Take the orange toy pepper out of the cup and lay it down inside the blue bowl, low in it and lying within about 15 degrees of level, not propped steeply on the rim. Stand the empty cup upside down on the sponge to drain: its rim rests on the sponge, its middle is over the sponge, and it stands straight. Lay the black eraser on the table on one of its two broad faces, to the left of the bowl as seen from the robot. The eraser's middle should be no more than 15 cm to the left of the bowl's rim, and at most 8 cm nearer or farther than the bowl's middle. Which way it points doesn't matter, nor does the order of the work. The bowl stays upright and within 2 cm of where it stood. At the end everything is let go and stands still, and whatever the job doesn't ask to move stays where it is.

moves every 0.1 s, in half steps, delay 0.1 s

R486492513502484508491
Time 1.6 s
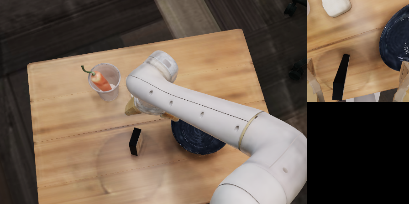C570 R498784338500600496401501512144e547670269

R472484526505468513491
R454474544511448522476
R439466555514432528481
R433462564518426531470
R430462567523422532478
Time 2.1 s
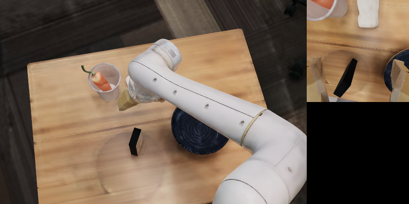C570 R487777348484599501408485464114e549673272

R430462567529424531468
R428460569534424530478
R424472570540424529465
R420484571546426528474
R438526549532450518482
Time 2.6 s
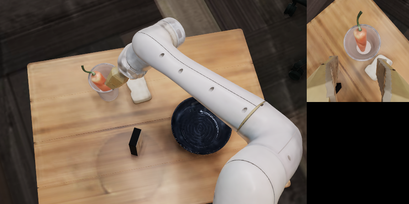C570 R468767366454589509463491408061e551684280

R455562531516472511493
R474562513505486505500
R486546503
R494522501
R496510499
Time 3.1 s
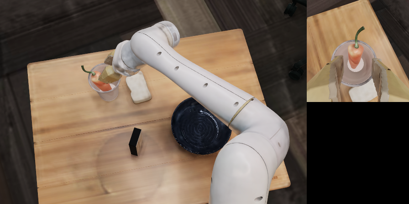C570 R460777372446584510482500402049e551694288

R496502499
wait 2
R492516500
R488528500
R485538499
R485540499
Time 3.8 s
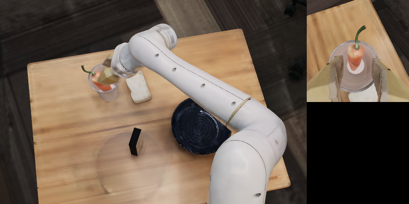C570 R458781372446584510482500402049e550696290

R485542499
R486542501
R490532500
R494524499
R498514498500500500472
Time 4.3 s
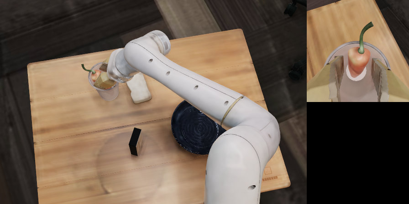C570 R454789372446583510482500402048e549700293

R502512498500500500472
R502504500500500500484
R504504497500500498484
R504504499500500498484
R504486499
R504468499
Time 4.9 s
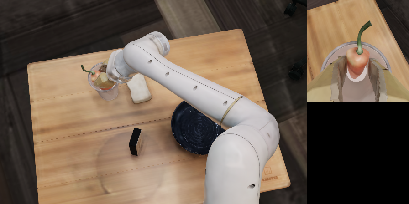C570 R454790372446584510483500402037e548699293

R500436502
R497410505
R495390505
R494378503
R494388503
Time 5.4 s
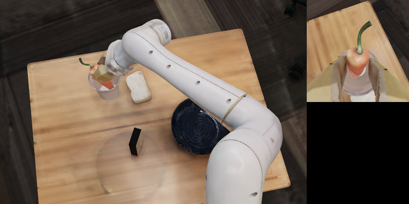C570 R455773372447584509483499402037e547693290

R495402505
R496430503
R496450503
R498474502
R498486502
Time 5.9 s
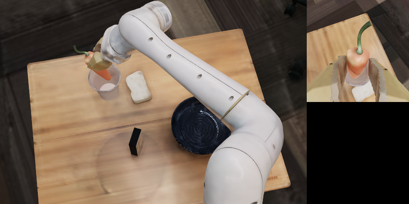C570 R455756372447584510483500401037e546687287

R498492500
R498492500
R498492500
R498492500
R500494500
hold
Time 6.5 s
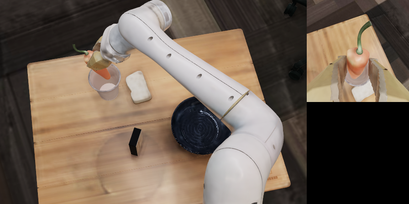C570 R454755372446584510483500402037e546687286

hold
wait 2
R517504493506494499490
R534508485512488498490
R564518471519480492490
R582522461525472491490
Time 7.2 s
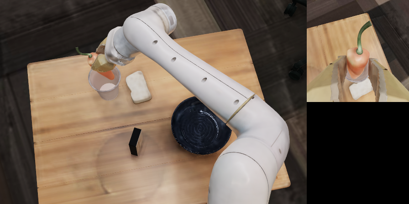C570 R459756370447584511490507401037e549686282

R599524454528468488490
R606526451532466486490
R610526448532466486490
R610526448530466486490
R610528448529466484490
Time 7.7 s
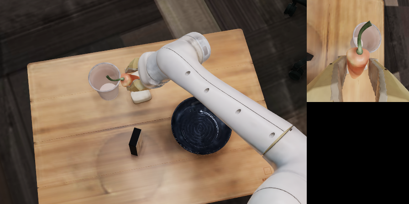C570 R484763358452586519524533409037e564682264

R610528446529464482490
R608526446529464482490
R608526448529466482490
R610528446527466480490
R610528446527464480490
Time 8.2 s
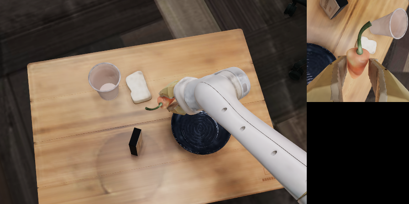C570 R511770345459587527559548435037e576680242

R608528446526464479490
R608530446524466479490
R602542447522466479490
R598554450522468479490
R561576466512482487490
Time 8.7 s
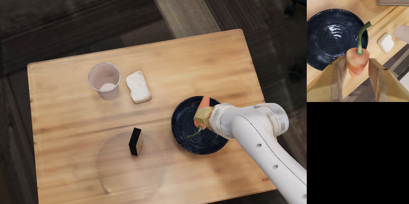C570 R538778332466587535585544473037e583681223

R529592482504494497490
R504582491
R500564492
R497548496
R497544496
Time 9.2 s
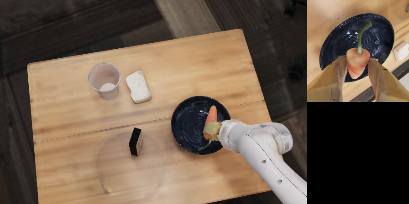C570 R544795329467587537588542480037e589688221

R498534498
R498524498
R496514499500500500532
R497510494500500498532
R497506496498498500523
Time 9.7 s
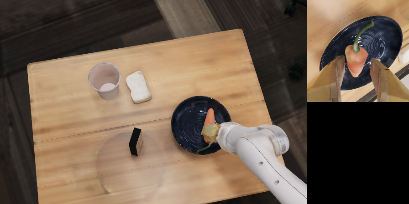C570 R544801329467587537588542479054e590690223

R498504498500498500505
hold
R498504498
hold
hold
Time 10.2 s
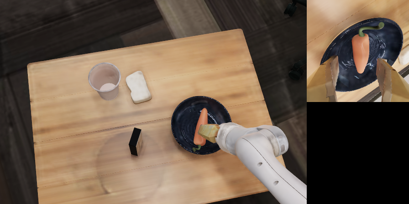C570 R544801329467587536589542480067e590690223

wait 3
R503482495
R507462493
R504428491504494499500
R498406488506488499500
R454426485520454496509
R411458483531422494509
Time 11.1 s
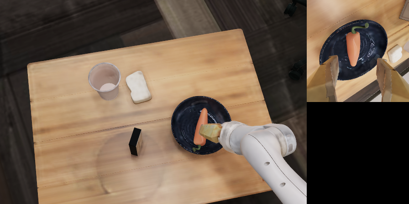C570 R542788326463586535591542492069e588687217

R388488479536414497513
R384502480538416499510
R384508480543418500513
R382508480549418501509
R397508482545430503510
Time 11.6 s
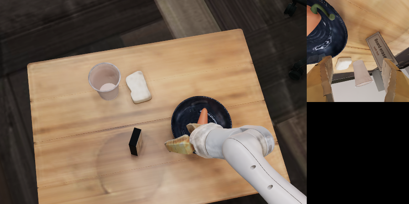C570 R514786322442576528565523572089e593698219

R409506485540442504507
R437502490529462504506
R454500493519474504500
R479500496509488502500
R492500500
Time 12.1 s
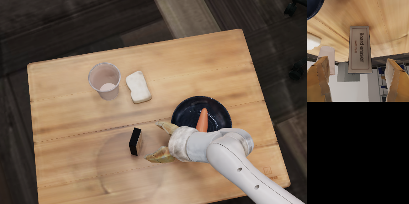C570 R496787319430568522530500595099e598712225

hold
hold
R482512503
R467528509
R455542509
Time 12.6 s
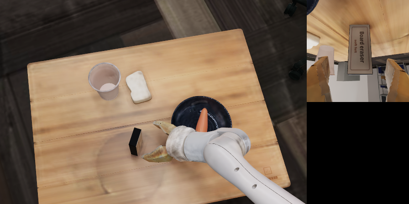C570 R494788320430567523531500595099e598713227

R451546512
R461536508
R474522503
R490510500500500500460
R498504498500500500460
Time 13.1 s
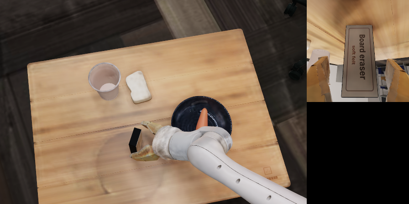C570 R485796322429567523530500595093e596715237

R500502500500500500460
R500502500500500500473
R500500500500500500483
R502500500500500500484
R500500500500500500484
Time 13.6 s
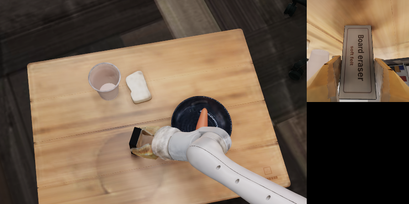C570 R485796322429567522530500595057e596715237

hold
R500474500
R500450500
R503438506
R503444506
R503466504
R502486502
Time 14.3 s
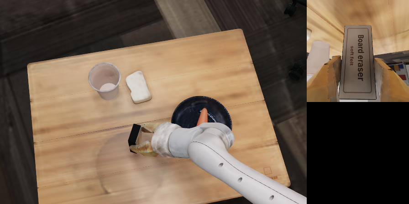C570 R485787322429567522530500595056e595711235

R502496502
R500496502
hold
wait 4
R500502502488510502490
R501504506476520505490
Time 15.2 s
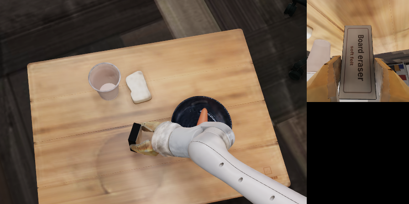C570 R485785322429567522532502595056e595710235

R502510512459532510490
R501514516445544513490
R502516520437552512490
R502516522433554513490
R503516524431556512490
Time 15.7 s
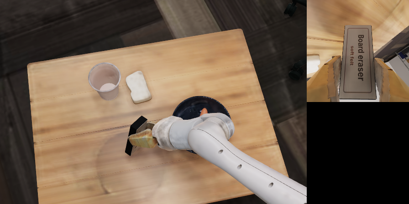C570 R486788325430569518561546565056e592707241

R502518522431558510490
R502516522433558509490
R504518522432558507490
R502518522430558508490
R500516522432558505490
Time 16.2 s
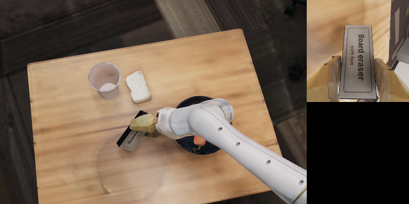C570 R487792331430571510569570484056e587703251

R503518524431560503490
R503516524433560503490
R504518522433560501490
R504518522433560501490
R502526522435560499490
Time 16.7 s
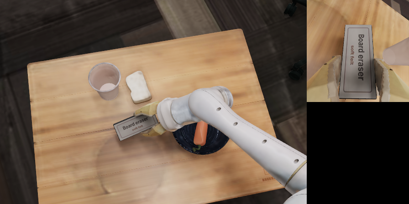C570 R487795336431573503535537414056e581701261

R502538522434560497490
R500558512459536498490
R499578504485514499490
R500572498494506499490
R499554494
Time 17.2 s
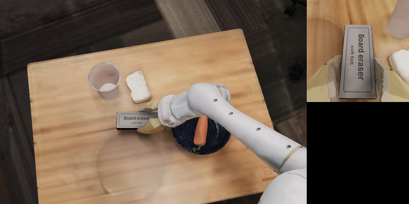C570 R488807340433574500501502400056e578704270

R499536496
R499526496
R500514498498500500519
R500508498498498500519
R500506498500498500513
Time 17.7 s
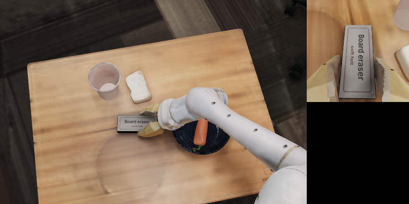C570 R487813340433574500501501400066e578708272

R500506498
R500506498
R500506498
R500504498
R500504498
